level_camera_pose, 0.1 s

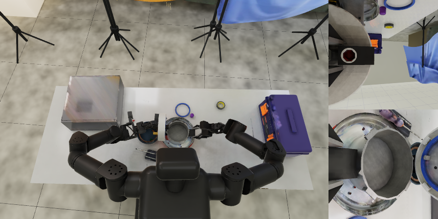R 205 1297 365, -71 71 4, 5 0 100, 52. L -58 1200 398, 96 0 29, -1 -100 0, 34. Camera 1404, 0 92 38, 100 0 0
R551824341429571504505500600052 L485800350596500529499400500034

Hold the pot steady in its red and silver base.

R551825341429571504505500600011 L486792350596501530501400500000
